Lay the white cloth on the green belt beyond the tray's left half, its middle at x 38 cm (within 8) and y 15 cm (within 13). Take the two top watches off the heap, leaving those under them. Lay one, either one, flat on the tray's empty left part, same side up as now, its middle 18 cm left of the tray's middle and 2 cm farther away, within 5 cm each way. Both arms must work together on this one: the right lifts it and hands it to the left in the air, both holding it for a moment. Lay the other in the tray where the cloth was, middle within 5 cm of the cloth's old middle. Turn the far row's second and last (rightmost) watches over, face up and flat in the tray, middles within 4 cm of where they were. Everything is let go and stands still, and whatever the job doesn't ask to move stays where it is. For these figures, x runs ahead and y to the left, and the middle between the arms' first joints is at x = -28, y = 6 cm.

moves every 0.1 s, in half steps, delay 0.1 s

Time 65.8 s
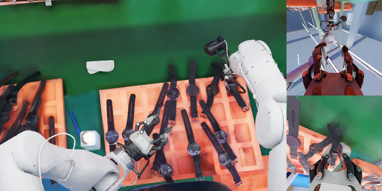C575 R574812348493599511585500552017e578694283 L517774302574502567433500574045e431705268

R492418502
R486412497
R482432493500516500490e515436487
R480452491502532500490e517452487
R471466484500538504490
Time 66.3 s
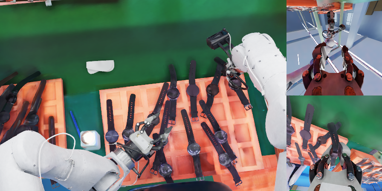C575 R572796347496599513591499541017e579680281 L517774302574502567433500574045e431705268

R471466484500536504490
R471468484500536502490
R467470484500536502490
R463470484500536502490
R465470482502536502490
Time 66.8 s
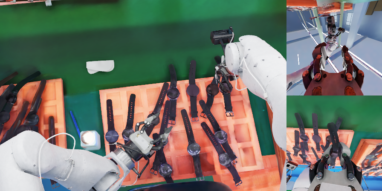C575 R567790344499599513599500511017e580673279 L517774302574502567433500574045e431705268

R465470482502536502490e511476489
R467472482500536502490e515482491
R465472482500536504490
R465472482500536502490
R465470482500536502490
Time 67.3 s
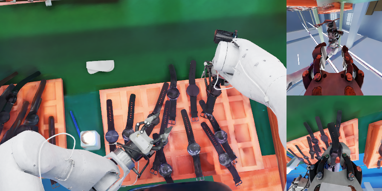C575 R560783338504599513596499473017e581667277 L517774302574502567433500574045e431705268

R465470484502536502490
R465470484502536502490
R467472482500536502490
R467472482500536500490
R467470482500536500490
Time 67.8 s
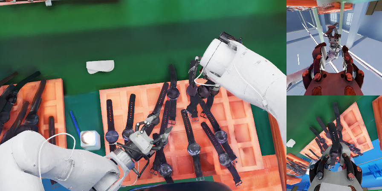C575 R553777334509599511581499441017e580664275 L517774302574502567433500574045e431705268

R474480491502520502490
R488490499e488490495
R496496500e490494497
R498496500
R496498502
